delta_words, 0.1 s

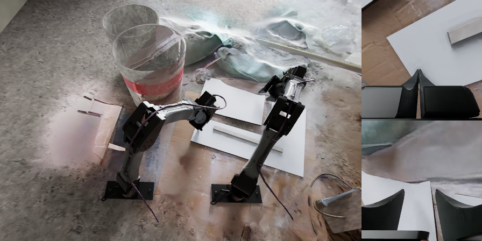R 460 865 703, -20 77 60, 77 51 -39, 58. L 88 870 496, 30 91 29, 70 0 -72, 0. Camera 896, -1 85 53, 100 1 0

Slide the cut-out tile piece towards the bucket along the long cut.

R left 29 down 8 away 5 tipnear 1 ccw 2 tipleft 4 close 1 L right 4 down 12 near 6 tipnear 1 cw 1
